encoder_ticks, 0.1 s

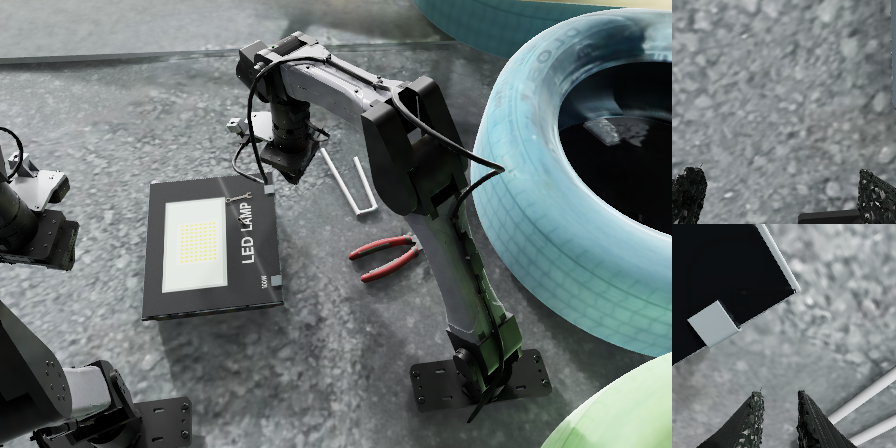R joints 32 128 111 -72 -1 -26, 371 -27 84, 1 2 -100, 84 -54 0, 19. L joints 18 71 65 -77 -2 30, 202 331 176, 12 7 -99, -22 -97 -9, 75. Camera -230 -11 850, 54 -8 -84, -14 -99 0
2412,3505,3316,1224,2042,1749,19,2249,2851,2791,1175,2030,2390,75

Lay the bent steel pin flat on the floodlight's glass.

2366,3465,3267,1242,2042,1868,20,2249,2851,2791,1175,2030,2390,76
